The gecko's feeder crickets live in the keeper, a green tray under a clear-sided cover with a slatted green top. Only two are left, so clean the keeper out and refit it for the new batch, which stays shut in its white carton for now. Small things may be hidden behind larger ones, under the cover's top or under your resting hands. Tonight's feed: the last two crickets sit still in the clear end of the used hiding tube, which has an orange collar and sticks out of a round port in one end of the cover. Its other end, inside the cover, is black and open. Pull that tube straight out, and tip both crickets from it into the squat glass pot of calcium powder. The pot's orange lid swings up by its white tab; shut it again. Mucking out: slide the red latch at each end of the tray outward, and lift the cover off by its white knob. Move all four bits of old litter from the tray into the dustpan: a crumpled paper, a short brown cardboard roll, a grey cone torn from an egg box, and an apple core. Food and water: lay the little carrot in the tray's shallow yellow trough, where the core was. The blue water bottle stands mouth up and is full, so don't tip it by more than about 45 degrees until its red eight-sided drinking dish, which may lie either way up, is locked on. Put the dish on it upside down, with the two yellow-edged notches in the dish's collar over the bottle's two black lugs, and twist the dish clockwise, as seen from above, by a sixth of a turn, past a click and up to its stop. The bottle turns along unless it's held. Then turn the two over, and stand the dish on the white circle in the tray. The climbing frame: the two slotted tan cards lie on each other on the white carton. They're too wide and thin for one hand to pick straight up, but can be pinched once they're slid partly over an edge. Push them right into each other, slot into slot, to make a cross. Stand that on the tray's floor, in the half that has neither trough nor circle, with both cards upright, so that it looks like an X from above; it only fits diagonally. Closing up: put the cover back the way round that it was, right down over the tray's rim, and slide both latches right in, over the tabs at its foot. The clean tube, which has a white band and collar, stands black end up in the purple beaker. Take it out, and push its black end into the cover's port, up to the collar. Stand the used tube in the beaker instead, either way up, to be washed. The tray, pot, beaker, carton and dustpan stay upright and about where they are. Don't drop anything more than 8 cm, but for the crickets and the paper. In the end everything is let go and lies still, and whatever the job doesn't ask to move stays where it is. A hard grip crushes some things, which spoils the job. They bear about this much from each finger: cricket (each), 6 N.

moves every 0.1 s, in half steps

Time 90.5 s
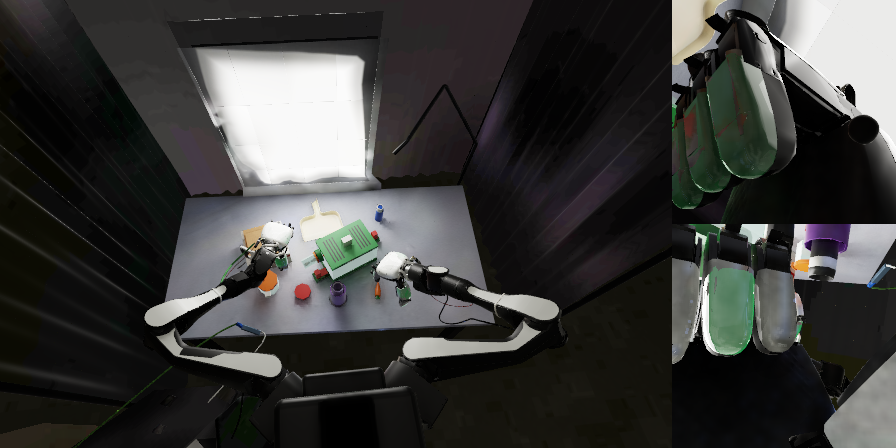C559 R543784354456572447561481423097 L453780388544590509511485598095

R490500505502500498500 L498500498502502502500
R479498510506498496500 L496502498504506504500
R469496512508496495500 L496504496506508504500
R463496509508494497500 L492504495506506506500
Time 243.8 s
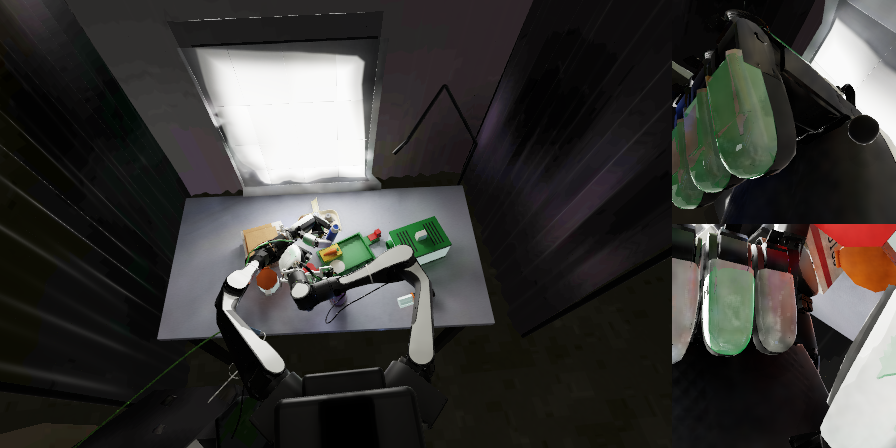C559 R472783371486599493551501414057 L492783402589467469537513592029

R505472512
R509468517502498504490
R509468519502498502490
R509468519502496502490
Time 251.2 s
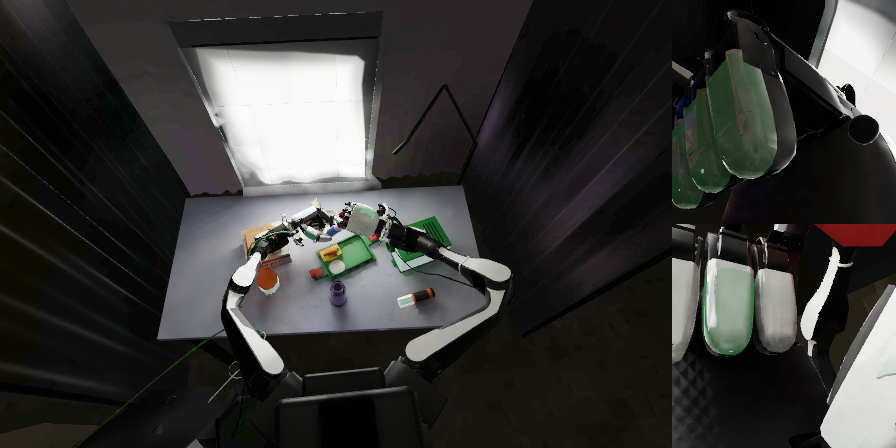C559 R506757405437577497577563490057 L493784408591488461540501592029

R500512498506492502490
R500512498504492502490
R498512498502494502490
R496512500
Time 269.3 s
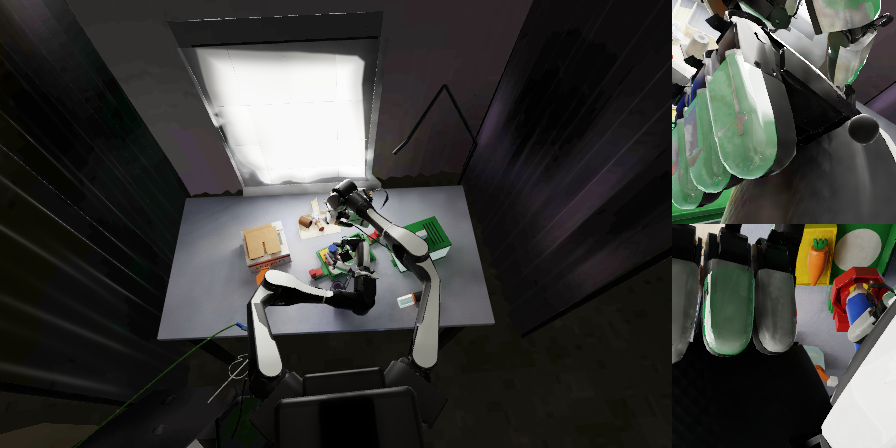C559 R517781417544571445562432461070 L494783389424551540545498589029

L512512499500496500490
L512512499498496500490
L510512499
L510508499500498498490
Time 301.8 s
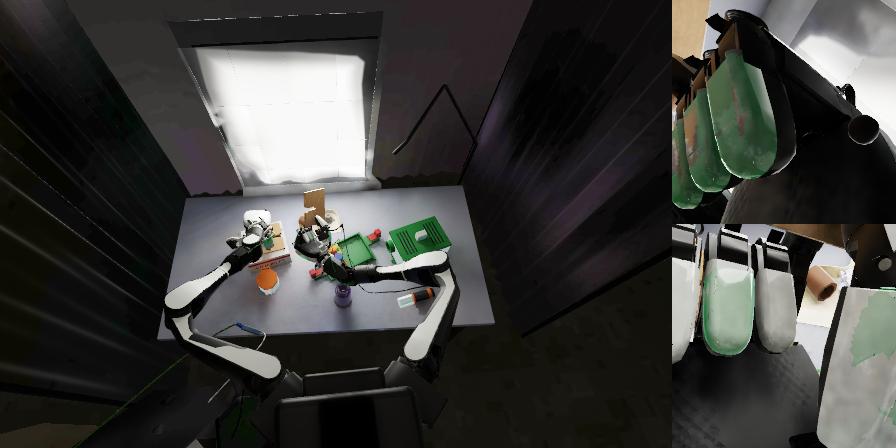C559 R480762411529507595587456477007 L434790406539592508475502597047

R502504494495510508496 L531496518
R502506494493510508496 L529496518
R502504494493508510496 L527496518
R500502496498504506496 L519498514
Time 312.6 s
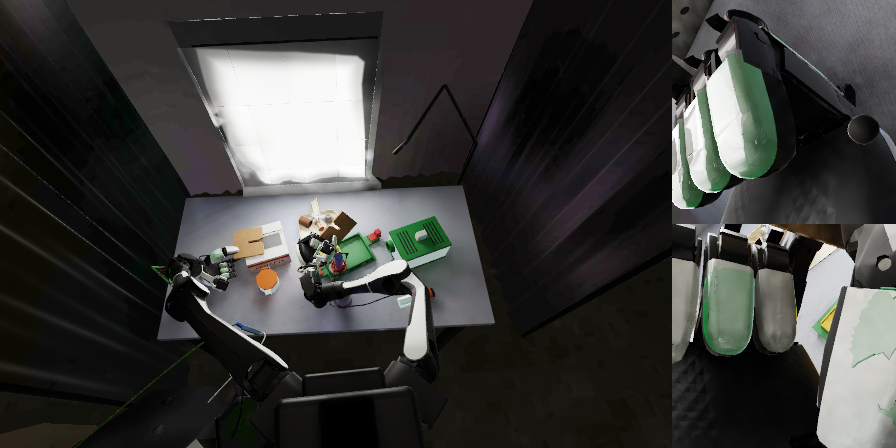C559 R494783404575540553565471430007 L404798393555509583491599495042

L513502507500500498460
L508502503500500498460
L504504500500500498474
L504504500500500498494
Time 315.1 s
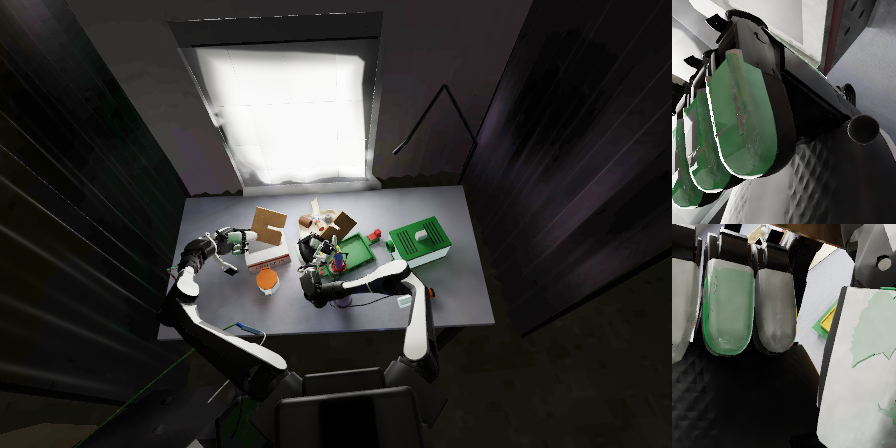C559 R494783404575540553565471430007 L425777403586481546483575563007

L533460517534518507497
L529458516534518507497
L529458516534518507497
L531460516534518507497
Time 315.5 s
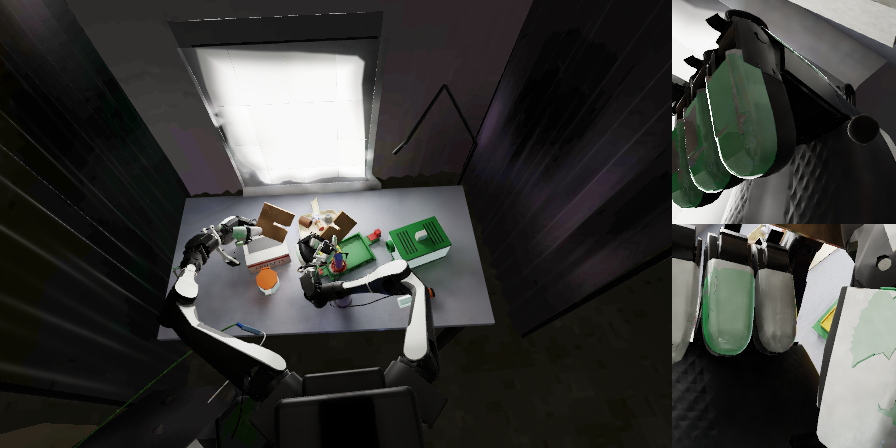C559 R494783404575540553565471430007 L430771405593479531487560579007

L533460517532518506497
L533460515532518506497
L533460513533518509497
L533460513534518507497
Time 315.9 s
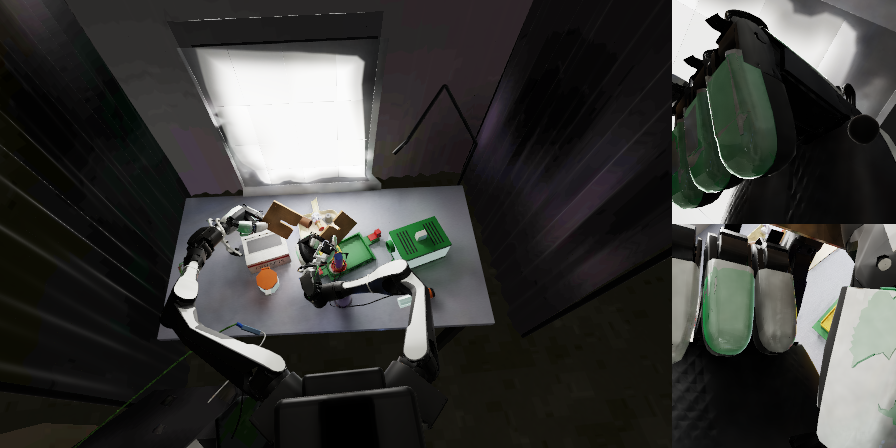C559 R494783404575540553565471430007 L437764407598483512496538592007

L533460511534518507497
L535462509534520507497
L535464509534520507497
L535464509534520507497
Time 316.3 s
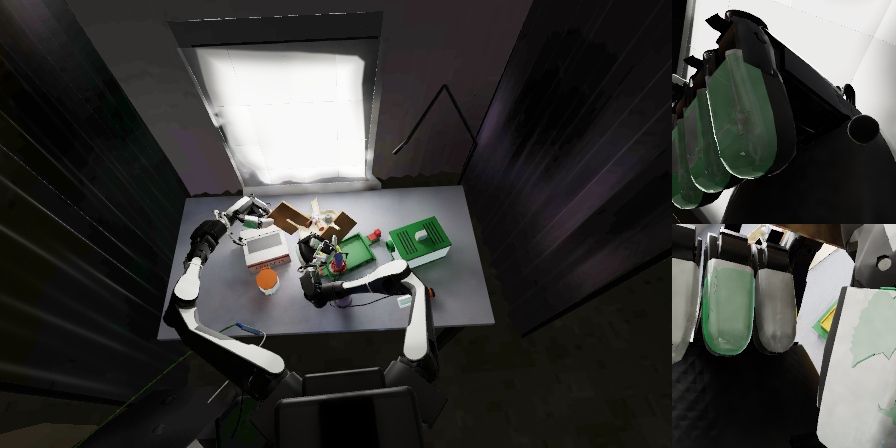C559 R494783404575540553565471430007 L443758408599489495507516598007

L538466507532520506497
L540466507533520509497
L540466507533520509497
L540464505534520507497
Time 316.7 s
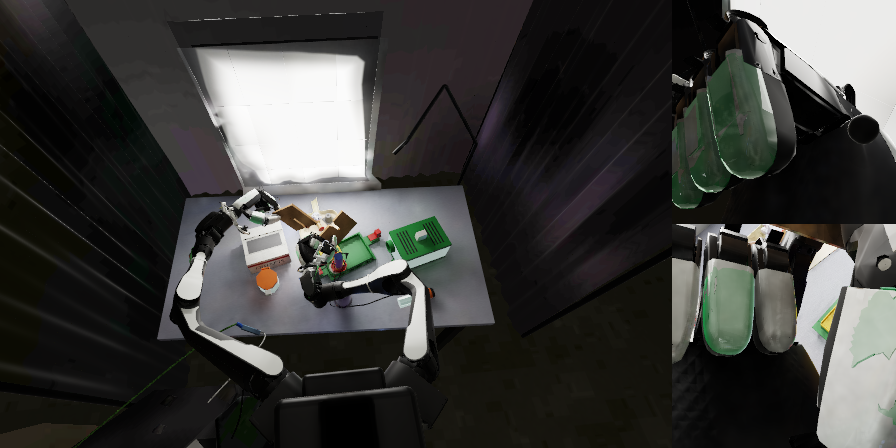C559 R494783404575540553565471430007 L449754409598498482518498598007

L540466505534520507497
L542470505534520507497
L544470507534522507497
L546470506531522508497
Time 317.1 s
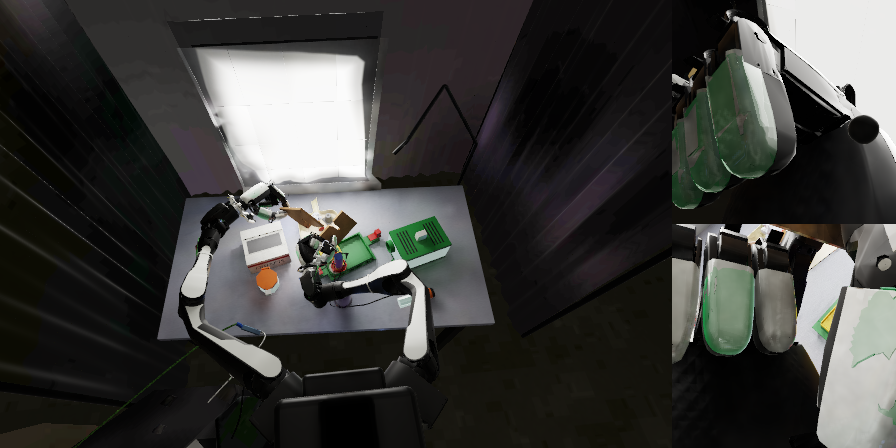C559 R494783404575540553565471430007 L457749410594512468534476591007

L548472508533522509497
L548470508534520507497
L548474508532520506497
L544476507528518506497
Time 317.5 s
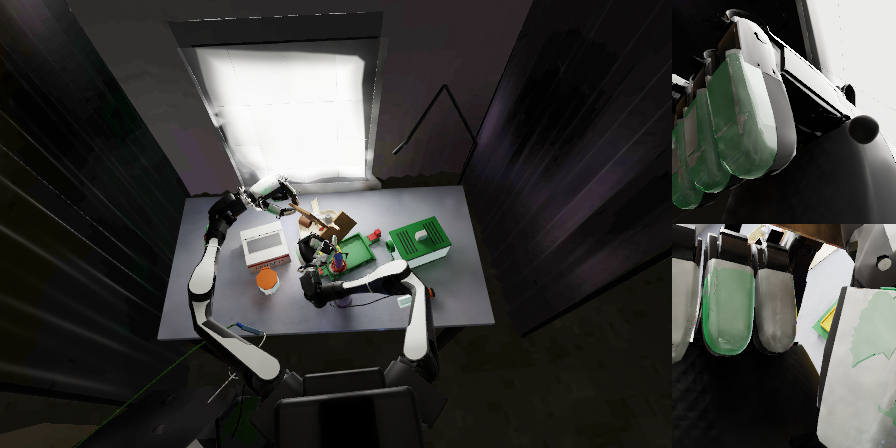C559 R494783404575540553565471430007 L465746411588527460548461579007

L534480507520514504497
L528484504516512503497
L524490504516510503497
L522490504514508503497
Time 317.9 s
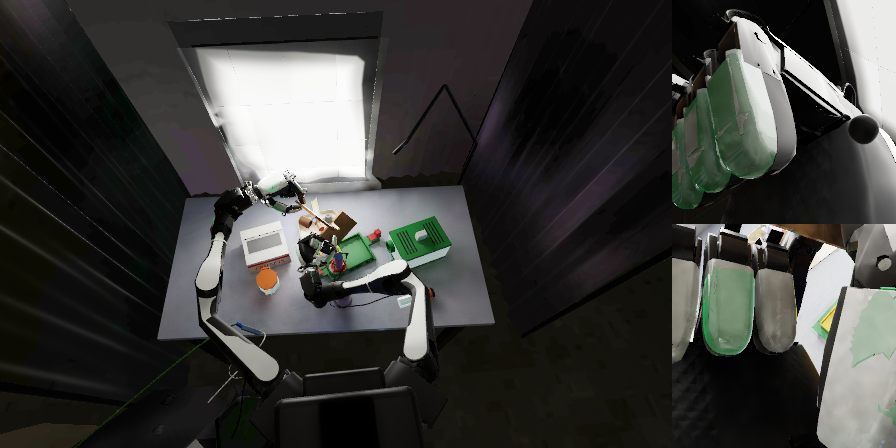C559 R494783404575540553565471430007 L470744411583535457555455570007

L520490504512508503497
L512492503508504501497
L510498503
L508504503502502500497
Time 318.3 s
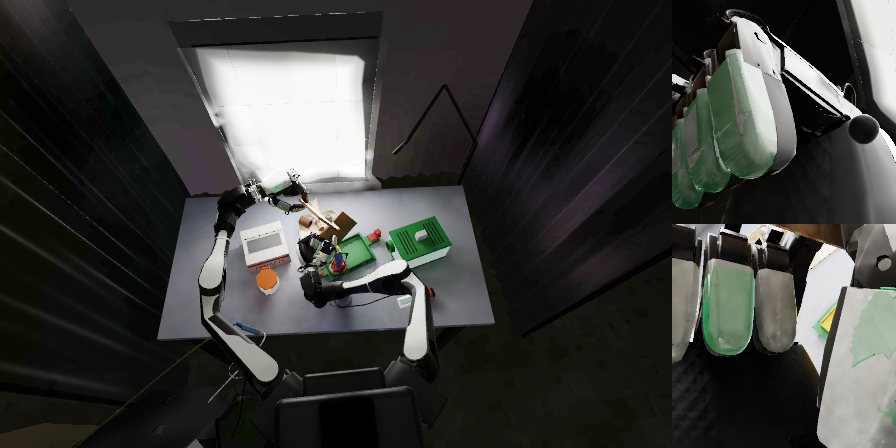C559 R494783404575540553565471430007 L472743412582538456558452566007

L508508503
L508506503
L504504500
hold
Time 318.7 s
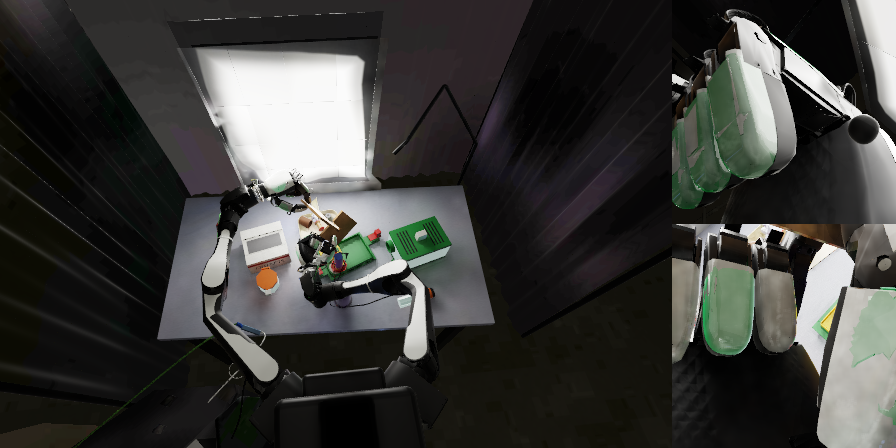C559 R494783404575540553565471430007 L474744412581539456559452565007

hold
L496498502
L496498502
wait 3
R500502500 L504508500504502500497
R502502500 L510516501506506502497
L514522501502506502497
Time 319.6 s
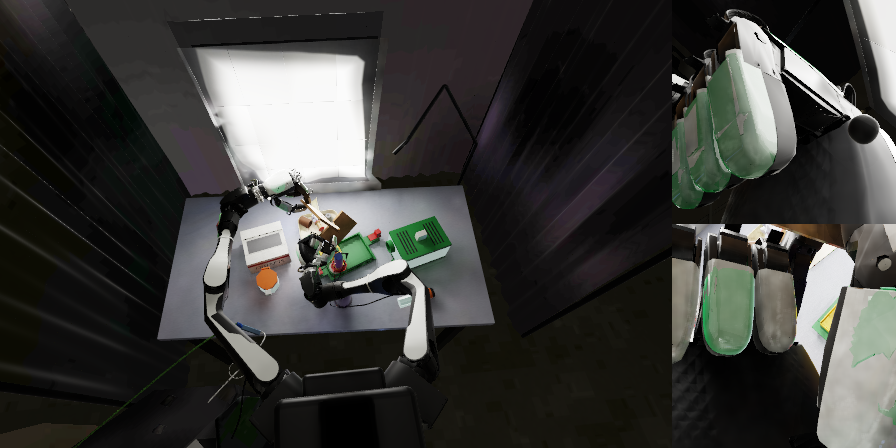C559 R494783404575540553565471430007 L473745412580540456560450563007

L520522502
L520524502
L520524502
R496496500 L518526501
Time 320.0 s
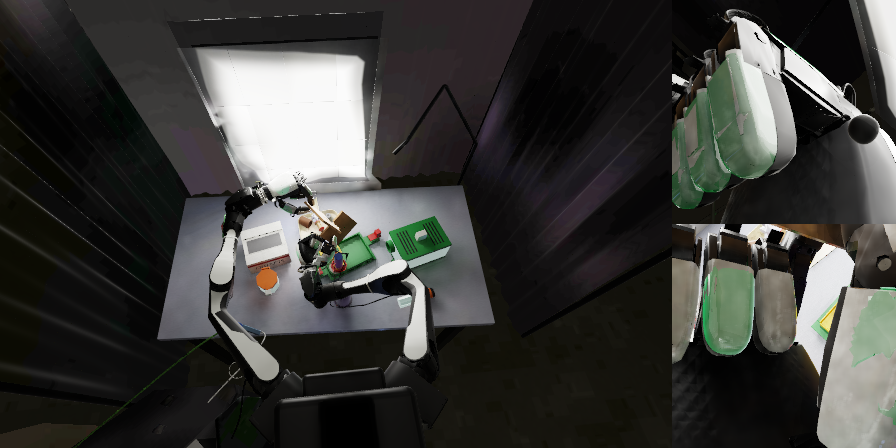C559 R494783404575540553565471430007 L476749413580540455560451563007

R494492500 L518526501
R492484497 L518528499
R490480497 L520528502
R490482499 L516520499
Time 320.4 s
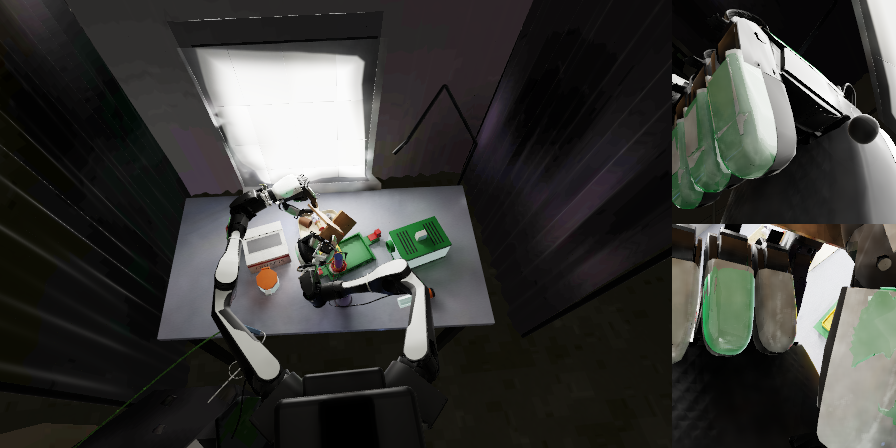C559 R493782404575540552565471430007 L479754413580540455560451563007

R490484499 L514520501
R490482497 L514520501
R492482497 L514520501
R490484497 L514520499
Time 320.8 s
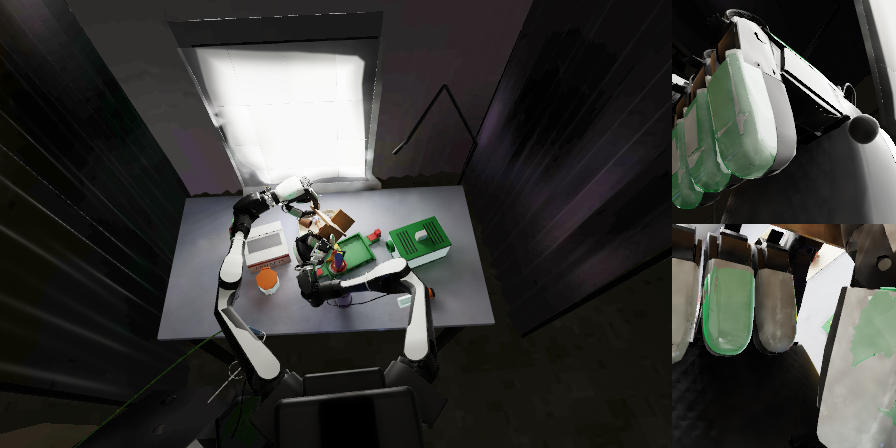C559 R492779404575540552565471430007 L480757414580540455560451563007

R492486499 L514520499
R494488500 L512520501
R494490500 L512516501
R494490500 L510516501
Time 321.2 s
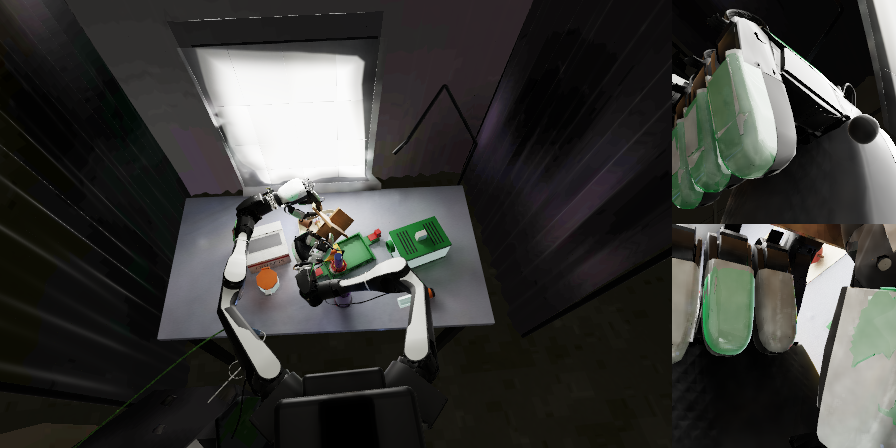C559 R491777403575540552565471430007 L482760414580540455560450562007

R496492500 L510514499
R496492498 L510514501
R498494498 L508512501
R498494500 L508512501
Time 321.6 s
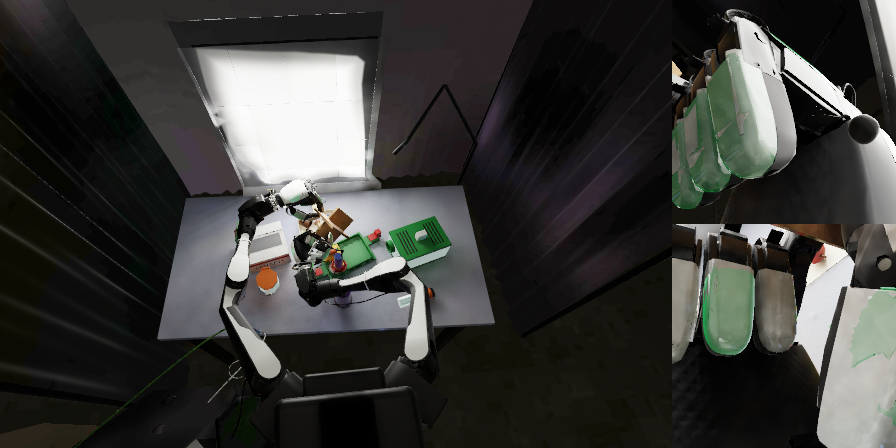C559 R490777403575540552565471430007 L483762414580540454560451562007

L508512501
L508512501
L508512501
L508512501
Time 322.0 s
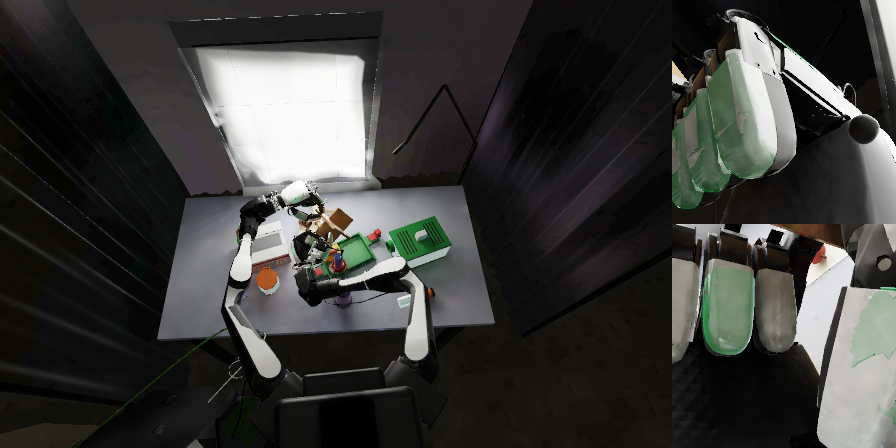C559 R490776403575541552565471430007 L484763414580540454560451563007

L506510500
L506512498
L506512500
L508514501
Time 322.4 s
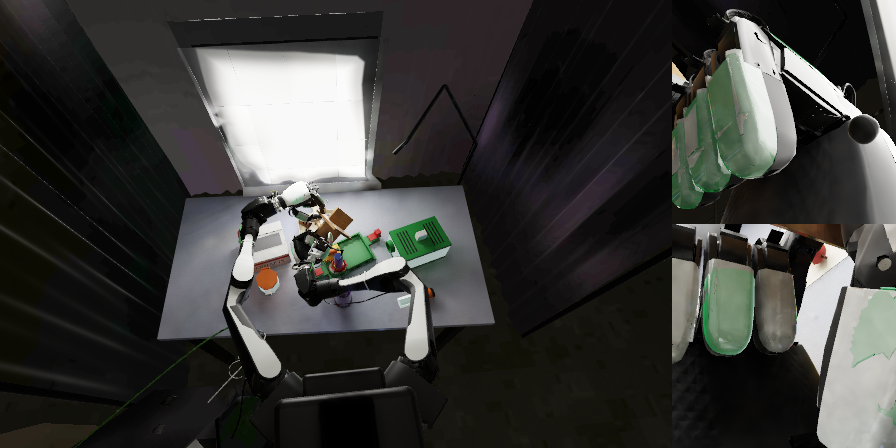C559 R490776403575541552565471430007 L485764415580539455560450563007

L508512501
L506510498
L504506498
L502504498
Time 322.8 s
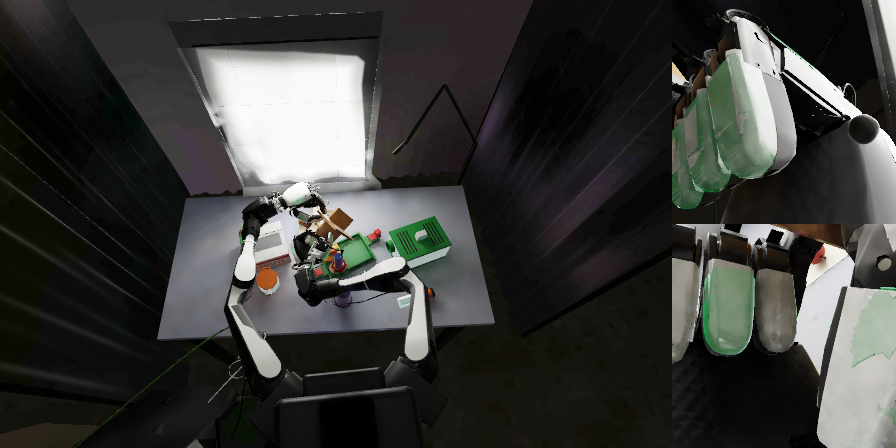C559 R490776403575541552565471429007 L485765415580539454560450562007

L502504498
L502504500
hold
L502502500500500500527
L502502500500500500527
L479472512498494506521
L456438523495490508513
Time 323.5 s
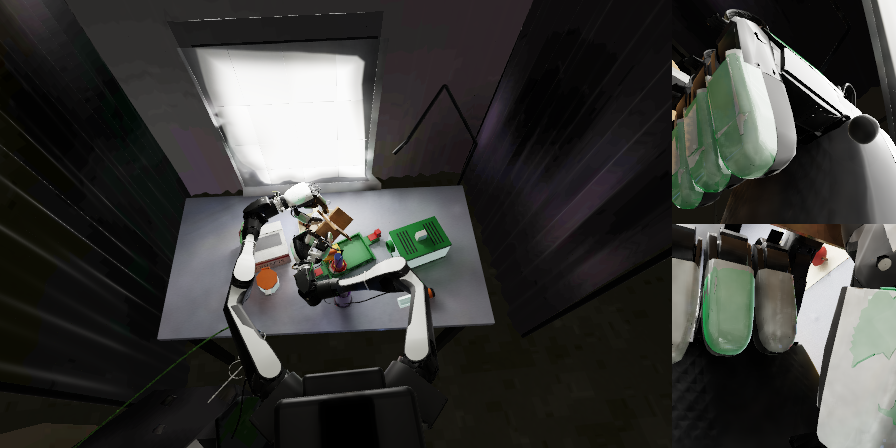C559 R490776403575540552565471429007 L486766415579541454561453564020

L447412534493480511508
L443402540495472514506
L455412531492470519505
L469418518490470519505
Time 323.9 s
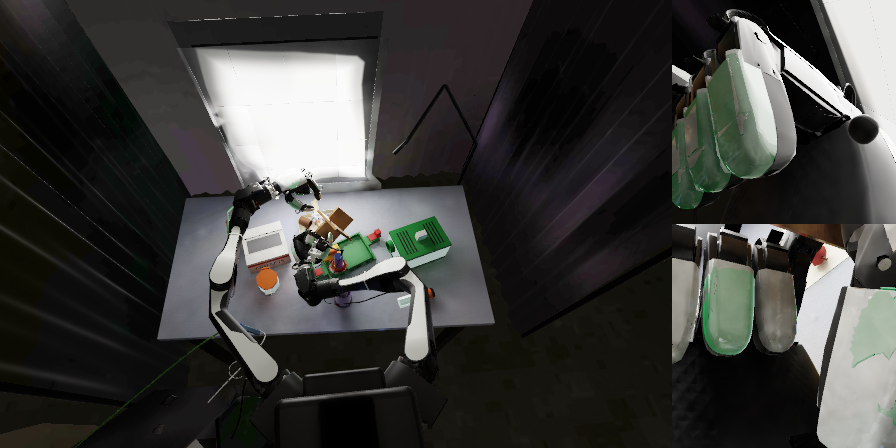C559 R490776403575540552565471429007 L479752421579548463556468577024

L483428511492468519505
L492434505492468519505
L498444500494470520505
L504448502499472518505
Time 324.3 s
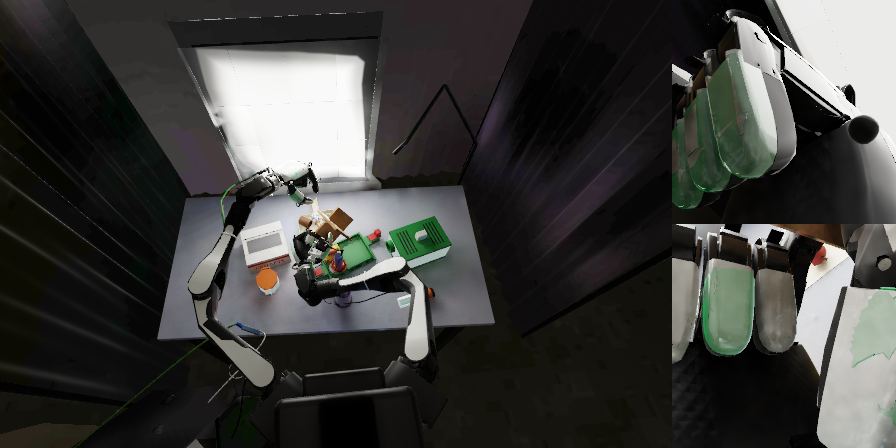C559 R490776403575540552565471429007 L478745422578556473544483588025

L512456499501476514506
L516464497501478514505
L521474492497482516506
L527480488494484520505
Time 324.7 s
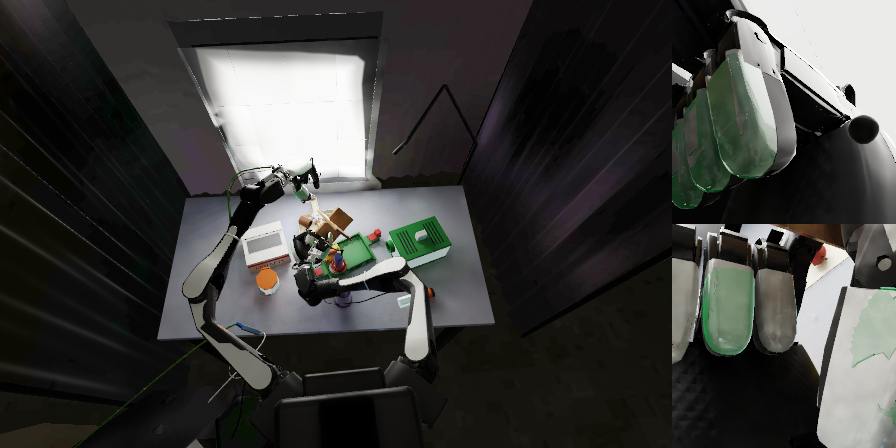C559 R490776403575540552565471429007 L480739422575565486526491596027

L529486488494480522506
L537490485492478521505
L539494485492478523505
L537498487490476523505
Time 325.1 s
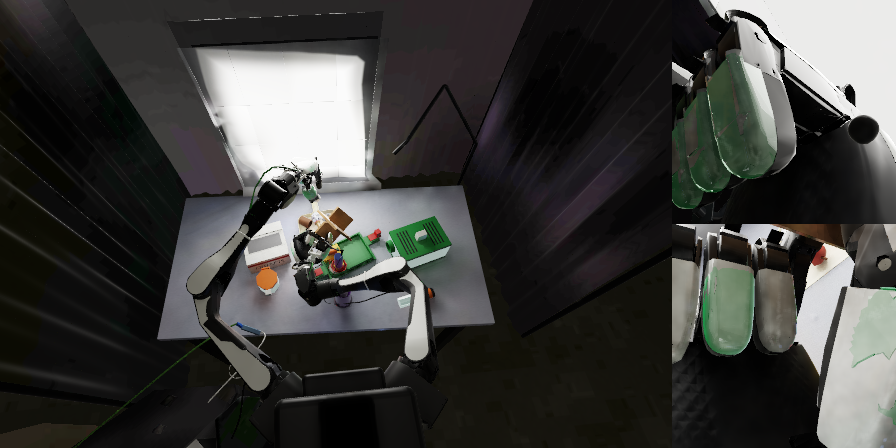C559 R490776403575540552565471429007 L483739421567574495508500600029

L537502489488474523506
L539506489488472523505
L541510487488472523505
L541512487488472525500
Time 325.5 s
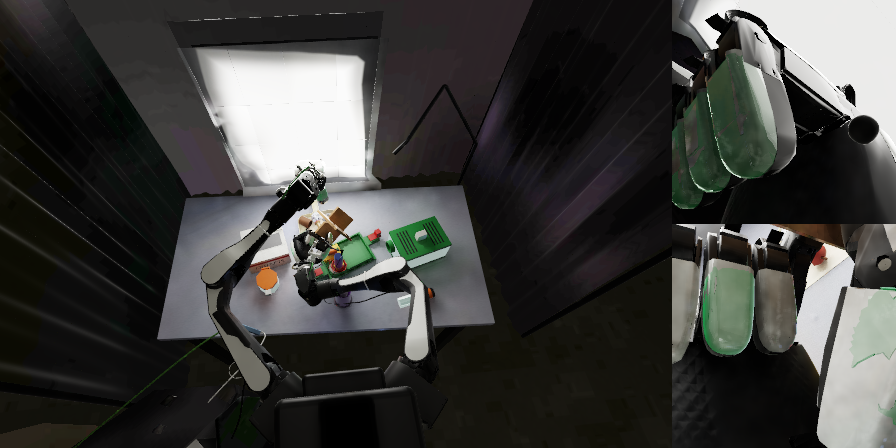C559 R490776403575540552565471429007 L487740420557582501490506599030

L539516487486472525500
L541518489486470523500
L541522489486470523500
L541524489486472523500
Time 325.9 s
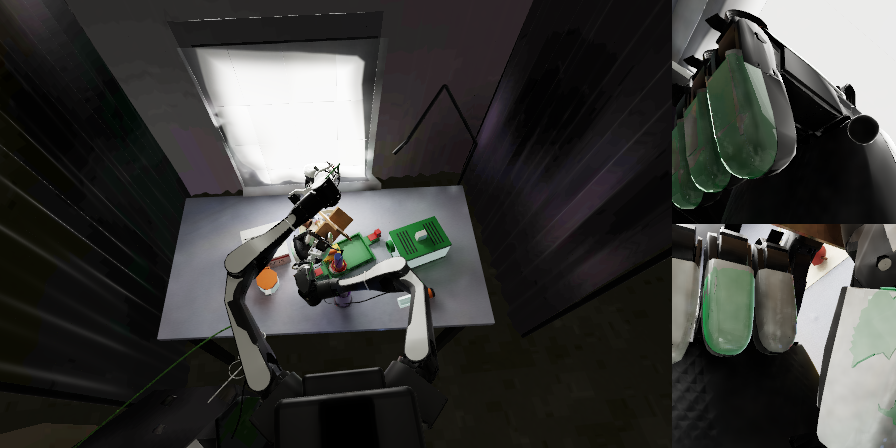C559 R490776403575540552565471429007 L491744418541591504465512593031

L541524489488474521500
L539522489488476519500
L535518491491480515500
L529514492493484511500
